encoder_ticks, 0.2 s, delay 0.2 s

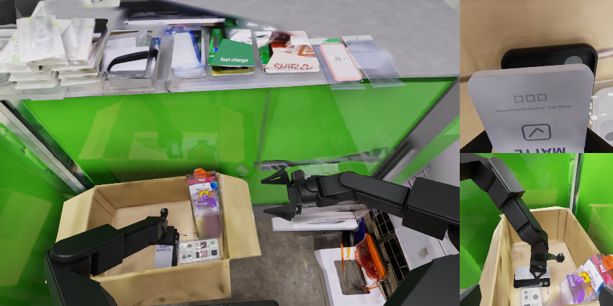R joints 73 129 -53 -103 -79 36 -18, 390 -93 478, 5 98 -21, 100 -6 -4, 89. L joints 58 -39 -105 77 101 31 -48, 390 269 59, -11 -2 -99, -8 -100 3, 69. Camera 92 50 1140, 56 -6 -83, -6 -100 3
2875,3517,1449,880,1148,2463,1842,89,2705,1606,849,2919,3200,2403,1505,69

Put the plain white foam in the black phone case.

2862,3524,1441,882,1148,2464,1846,91,2716,1620,827,2913,3218,2419,1521,64
